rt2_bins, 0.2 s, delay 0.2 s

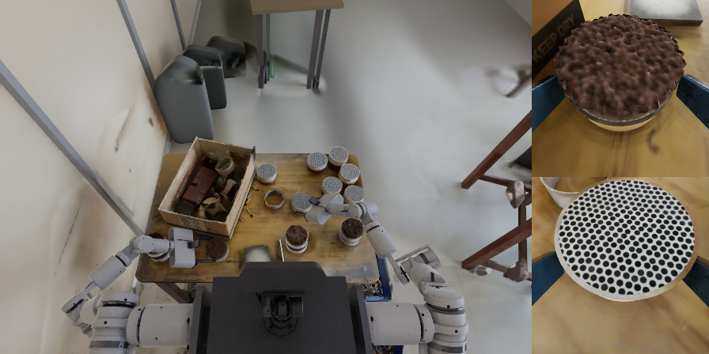R 576 -154 48, 46 49 -74, 72 -69 0, 94. L 371 272 42, 16 -76 -63, -98 -20 0, 94. Camera -121 28 1362, 55 0 -84, -1 -100 -1

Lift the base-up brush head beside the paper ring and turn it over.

0 128 128 128 127 129 128 15 128 129 128 129 127 128 14
